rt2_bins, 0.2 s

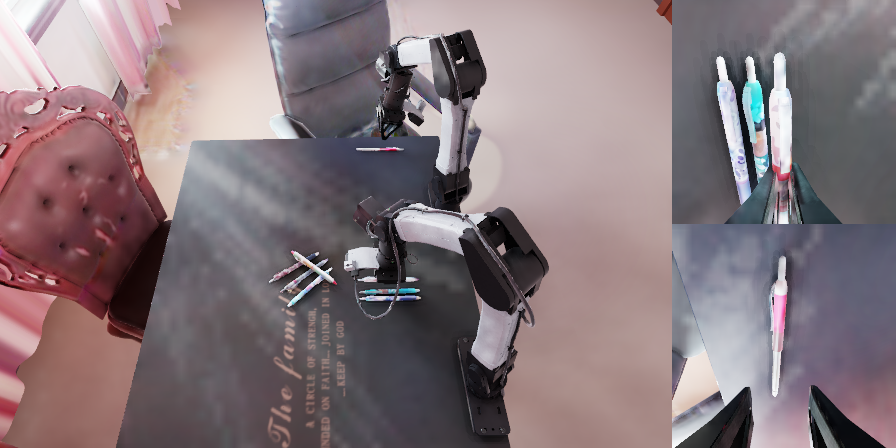R 151 -495 68, 19 18 -96, -5 98 18, 37. L 185 -13 42, -1 1 -100, -1 -100 -1, 9. Camera 316 455 948, -1 -57 -82, -100 2 0

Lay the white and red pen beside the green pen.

0 140 129 122 112 127 131 157 126 127 119 128 128 128 247
